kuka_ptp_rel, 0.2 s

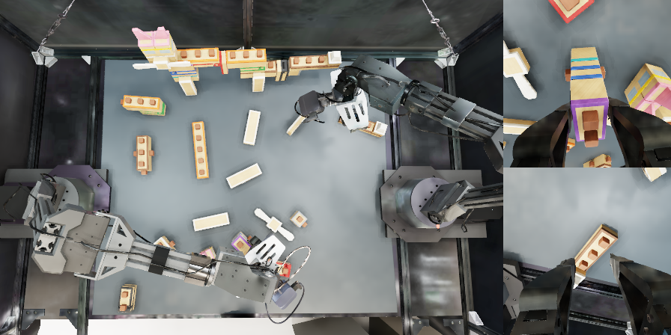R joints -43 4 22 -5 76 -53, 223 -259 95, -11 -21 -97, 97 21 -15, 34. L joints -17 38 -25 7 89 28, -113 2 79, 12 13 -98, -71 70 0, 31. Camera 0 0 850, 11 -2 -99, 0 -100 2

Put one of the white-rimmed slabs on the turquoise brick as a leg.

R: PTP_REL {A1 0.13, A2 0.79, A3 -0.52, A4 1.42, A5 -1.76, A6 -4.79}
R: GRIP(33.9)
L: GRIP(0.0)
